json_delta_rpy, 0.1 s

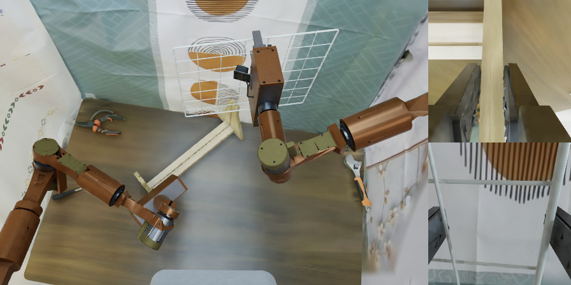R 560 -85 541, 99 11 -10, 10 2 99, 52. L 339 187 104, 34 31 -89, -66 75 1, 10. Camera 97 -3 1206, 35 0 -94, 1 -100 0

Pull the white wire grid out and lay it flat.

{"right": {"grip": 0.13}, "left": {"position": {"x": -12.7, "y": 5.2, "z": -1.0}, "rotation": {"roll": 0.2, "pitch": 0.1, "yaw": 3.7}, "grip": 0.00}}
